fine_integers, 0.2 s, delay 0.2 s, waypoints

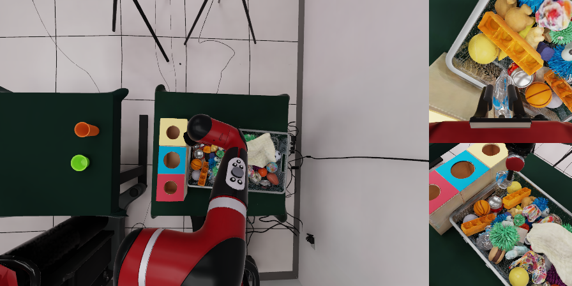R 673 83 142, -15 9 -98, -84 -53 9, 17. Camera 656 29 1036, 0 -2 -100, -2 -100 2
67334,8326,14207,-27366,15168,2797,1720

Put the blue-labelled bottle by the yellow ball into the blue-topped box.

67061,8493,15917,-28059,14308,1825,1206
